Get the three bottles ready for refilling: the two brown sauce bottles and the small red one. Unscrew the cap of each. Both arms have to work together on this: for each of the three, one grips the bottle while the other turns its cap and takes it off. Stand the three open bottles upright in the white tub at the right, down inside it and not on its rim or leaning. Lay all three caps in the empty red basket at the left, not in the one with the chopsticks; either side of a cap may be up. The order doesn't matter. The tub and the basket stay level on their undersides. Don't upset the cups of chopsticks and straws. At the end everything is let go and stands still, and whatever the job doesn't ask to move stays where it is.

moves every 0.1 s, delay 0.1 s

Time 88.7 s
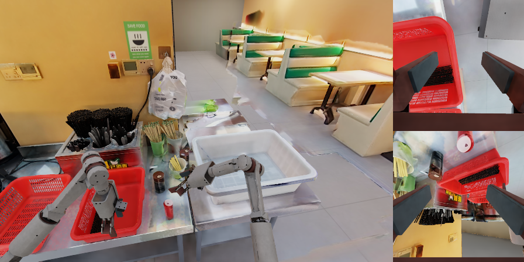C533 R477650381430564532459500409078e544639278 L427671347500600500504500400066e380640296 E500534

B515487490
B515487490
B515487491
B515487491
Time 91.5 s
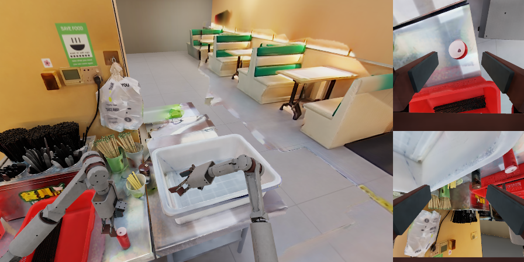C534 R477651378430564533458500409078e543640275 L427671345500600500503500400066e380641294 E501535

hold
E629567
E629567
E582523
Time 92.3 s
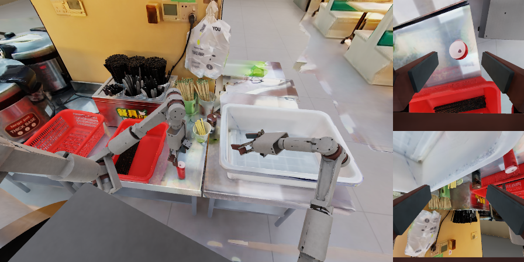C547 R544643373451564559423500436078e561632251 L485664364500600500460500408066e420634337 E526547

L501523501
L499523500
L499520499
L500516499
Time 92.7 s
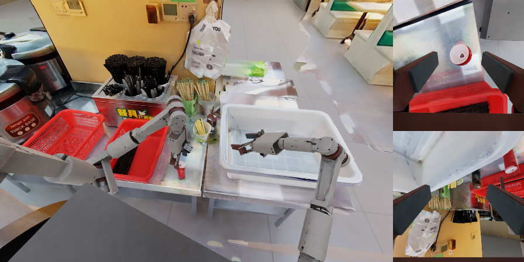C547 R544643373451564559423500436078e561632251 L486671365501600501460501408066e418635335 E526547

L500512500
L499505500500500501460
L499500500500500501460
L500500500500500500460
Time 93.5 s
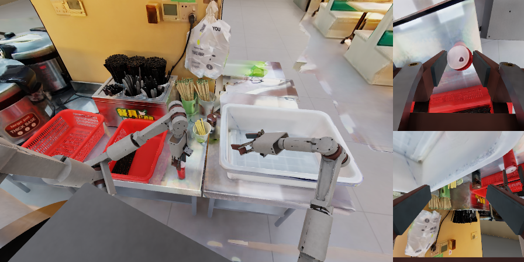C547 R544643373451564559423500436078e561632251 L486675365500600500460500408040e417636334 E526547

L500482500
L500465500
Re520506500 L502451501
Re526508499 L502443501
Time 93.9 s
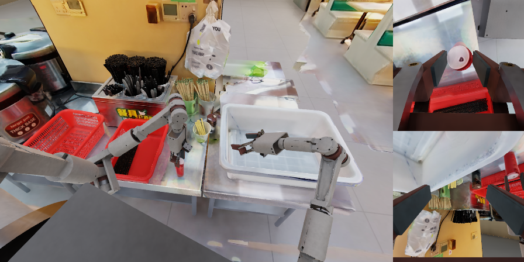C547 R544643373451564559423500436078e561632251 L485666364498600499460499408040e421633337 E526547

R503502500 L505440504
L506439507
Re519504500 L516455525
Re526505500 L527470542
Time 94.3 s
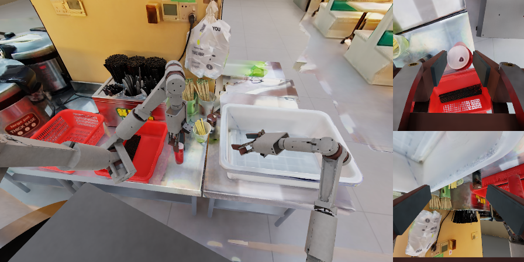C547 R544643373451564559423500436078e567634251 L487642367499600499460499408040e433624346 E526547

R483504510499499499488 L528481548
R461505521499500499488 L529488550
R452503524500499500491 L527491546
R452503524e498487516 L525491542
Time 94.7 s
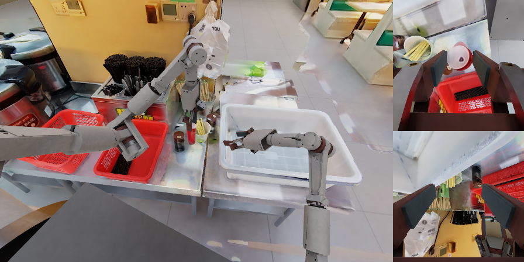C547 R535645379451564559423500436066e570633253 L499635387500600499460499408040e440609356 E526547

R461503519e507489515 L519492534
R471502514 L515494526
R486501507 L508497513
R495499501 L501498503
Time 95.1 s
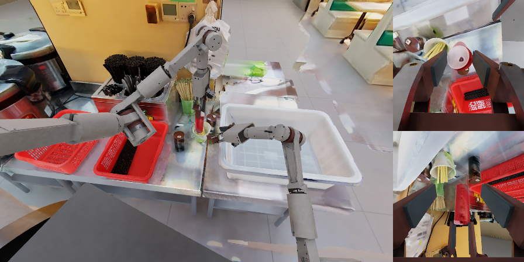C547 R520646386451564559423500436066e569629259 L507632401500600499460499408040e446598361 E526547

hold
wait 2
R487500516
R474500532
R474497529
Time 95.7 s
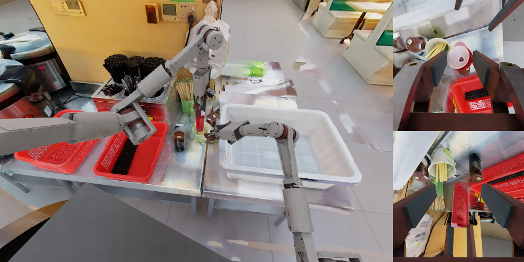C547 R516647391451565559423500436066e568625262 L507632401500600500460499408040e446597361 E526547

R479498522e511477524
R485499517e512481519
R491500514
R496500507500500499460
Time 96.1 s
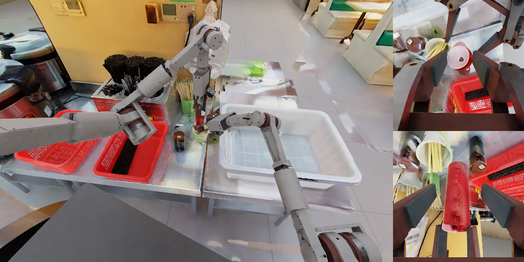C547 R507646401451564559424500436066e570616271 L507632401500600500460499408040e446597361 E526547

R500499501500500499460
R500499500500500500460e507498503
R500500500500500500464e507499503
R502500500500500499464
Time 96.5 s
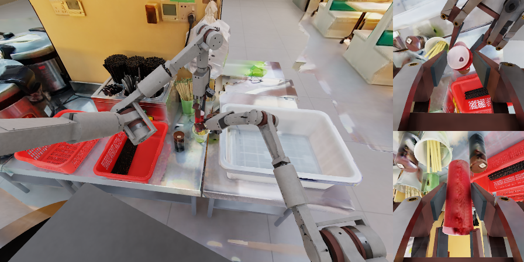C547 R506647401451565558423499436036e571615273 L507632401499600500460499408040e446597361 E526547

R500500500500500500465
hold
hold
L500499500500485500490
L500499500500470500490
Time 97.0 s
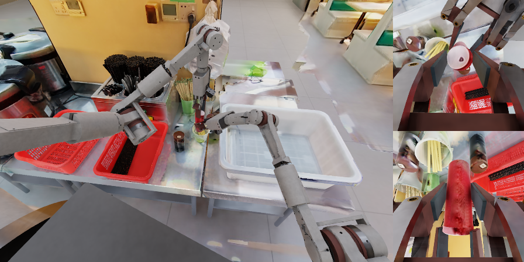C547 R506646401451565558423500436036e571614273 L507632401499600500464499407040e447598361 E526547

L501500499500459500490
L501500499500452500490
L502500498500451499490
L502500498500452499490
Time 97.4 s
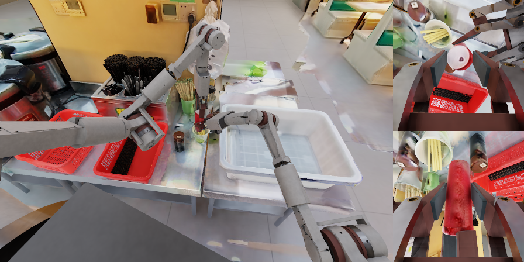C547 R506646402451565558424500435036e571614273 L507632402499600501531501405040e453601357 E526547

L502499499499452499490
L502499499499451499490
L502498498500456500490
L502496498500460500490
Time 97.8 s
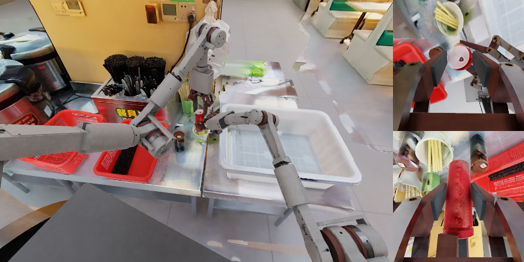C547 R506646402451565558423500436036e572614273 L507631402500600501589501454040e461604351 E526547

L502493498499475499490
L502491499499489499490e498494505
L501495500500495500490e494496506
L499498501
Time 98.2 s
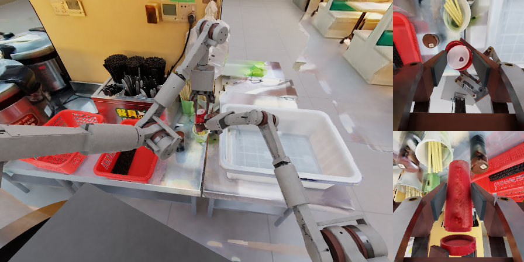C547 R506647402451565558423500436036e572615273 L508629401501600499599499486040e465603349 E526547

hold
hold
L499497500
L499494500
R512496502 L477498502
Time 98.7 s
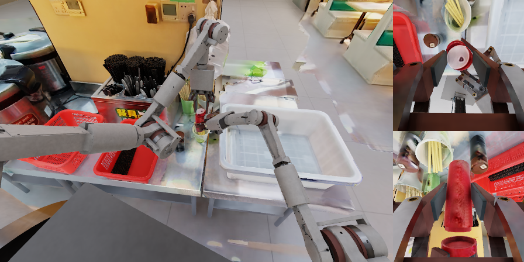C547 R506647402451565558423500436036e572614273 L508628401500600499599499486040e464603349 E526547

R524492504 L455503503
R532491507500501499490 L445516499500501500490e458527503
R536492508500502499490e524496505 L443526495500503500490e453534497
R538493509500505500490e525499503 L442532492500503501490
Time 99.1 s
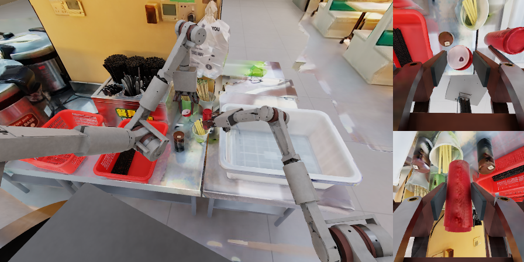C547 R516644404452565559423500436036e577614274 L489632401501600500599499484040e452611350 E526547

R541496509500506500490 L445535489500503500490
R540498508500508500490 L444535490500503500490
R540499508500510500490 L443533490500502501490
R538500508500511500490 L440526495
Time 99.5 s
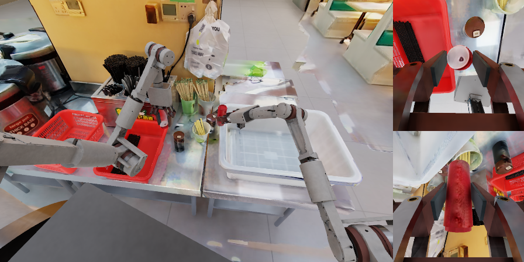C547 R533642407458565563417500445036e586615274 L465646397500600500598500479040e432625344 E526547

R539503508500512500490 L436519500500501500490
R539502508500511500490 L435510505
R539502507500512500490e495506495 L434505508
R539502507500512499490e490506495 L434503509
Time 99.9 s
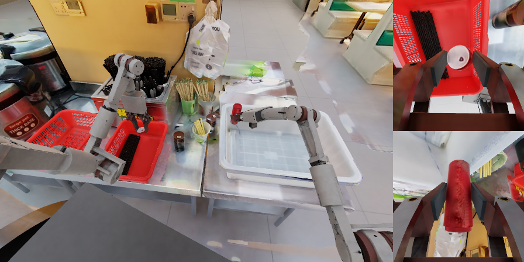C547 R551643411471565570408501461036e590617272 L438653397500600500597500477040e412631339 E526547

R536502507500512501490 L434502509
R536504508500511501490 L434502509
R537506507500511500490 L434503509
R532516506500510500490e486504496 L435503510e466491495
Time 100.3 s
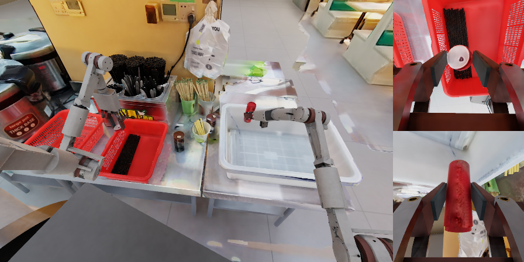C547 R566644414483565574402500478036e588619271 L410654401501600500597499477040e394628337 E526547

R525527505500508499490e480505495 L435502511e468489496
R511534502500505501490 L436503514
R504538500 L436504517
R502540499 L437505519
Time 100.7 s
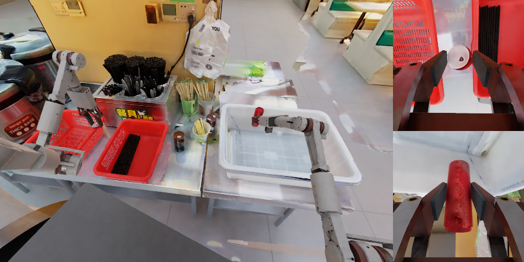C547 R576655417491564576401501488036e584621269 L382655407501600500597500477040e380623335 E526547

R500540499e488503496 L438506520
R500536499e487501497 L439506521
R497533498 L439506521
R499529499 L449523517
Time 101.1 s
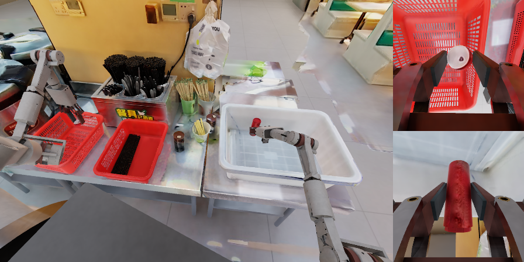C547 R577672417492564576401501488036e582622267 L356659417500600500597500477040e368613337 E526547

R500525499 L460540513
R501520499 L479552505
R500517499 L494556499
R500513500 L501546499
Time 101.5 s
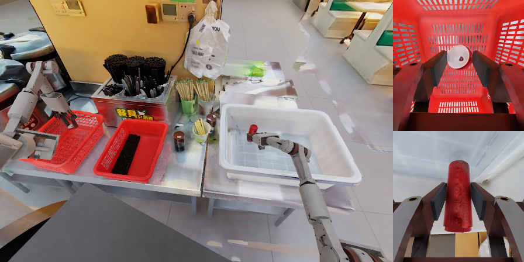C547 R576682416491564576401501488036e582622267 L341676422500600501597500478040e365609339 E526547

R500511500 L501537498
R500509500 L501528498
R500508499 L501521498
R501507500 L500515499
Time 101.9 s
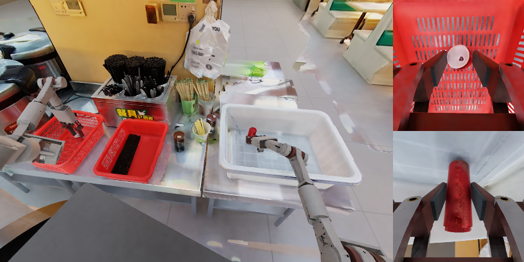C547 R576687416491565576401501488036e582622268 L342692422500600501597500478040e368612338 E526547

R501506500 L500511500
R500502500 L500505500
hold
hold
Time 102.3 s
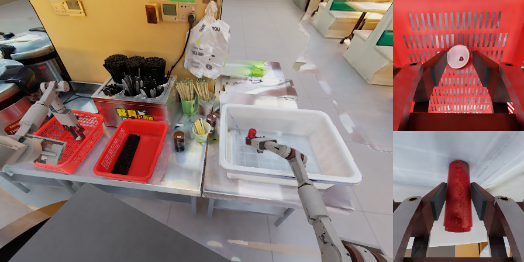C547 R576689416491565576401501488036e583621268 L342696421500600500597500478040e369613338 E526547

hold
R500500500500500500525 L500500500500501500514
R501500500500500500525 L500500500500500500514
R500500500500500500521 L501500500500500500512
R500500500500500500505
